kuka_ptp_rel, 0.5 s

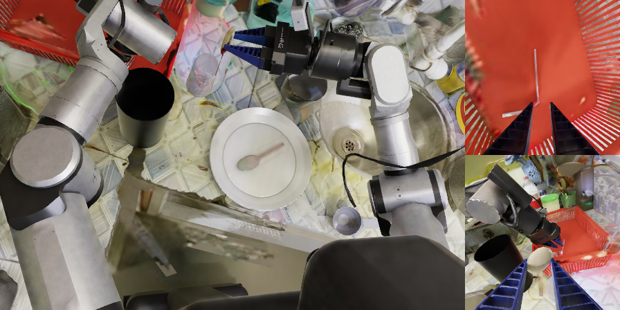R joints -59 -34 15 -68 74 -65 46, 540 6 230, 26 95 -19, 91 -31 -27, 35. L joints -81 38 -58 -48 62 65 2, 633 195 59, 48 6 -87, 74 -57 37, 26. Camera 153 196 842, 24 -27 -93, -8 -96 26

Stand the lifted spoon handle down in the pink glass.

R: PTP_REL {A1 -6.88, A2 5.51, A3 -1.78, A4 3.57, A5 13.52, A6 -4.32, A7 -6.33}
R: GRIP(27.9)
L: GRIP(25.9)
